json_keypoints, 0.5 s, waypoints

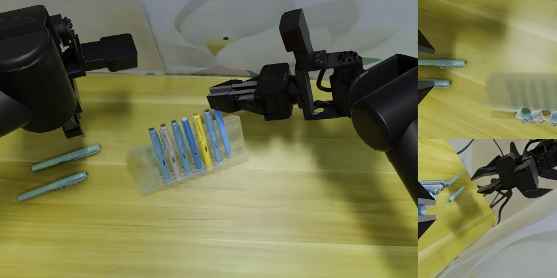R 416 30 144, 3 93 -37, 85 -22 -48, 12. L 374 276 121, -26 2 -97, -91 -33 24, 33. Camera 157 44 839, 26 0 -97, 1 -100 0
{"right": {"points": [413.1, -81.4, 189.0, 402.5, 33.5, 152.2, 429.8, 26.5, 136.7]}, "left": {"points": [404.9, 274.1, 236.4, 349.5, 267.5, 126.9, 397.6, 285.0, 114.3]}}

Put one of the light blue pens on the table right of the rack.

{"right": {"points": [405.3, -84.4, 214.7, 399.9, 29.0, 174.7, 417.0, 24.7, 165.1]}, "left": {"points": [405.0, 273.4, 235.7, 349.2, 266.6, 126.4, 397.4, 284.4, 113.5]}}
